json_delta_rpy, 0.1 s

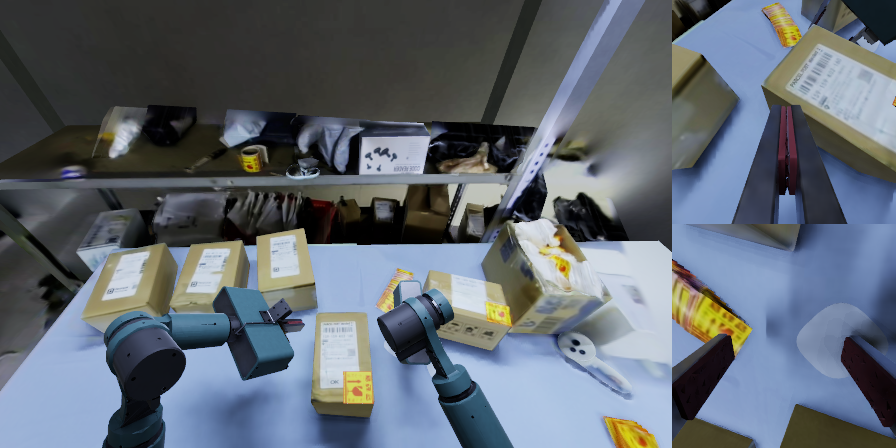R 522 -146 36, 35 0 -94, -94 0 -35, 66. L 469 82 151, 40 -59 -70, -82 -57 1, 0. Base. Camera 206 3 665, 74 0 -68, 1 -100 0

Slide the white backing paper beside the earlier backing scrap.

{"right": {"position": {"x": 0.9, "y": 0.4, "z": -0.1}, "grip": 0.77}}
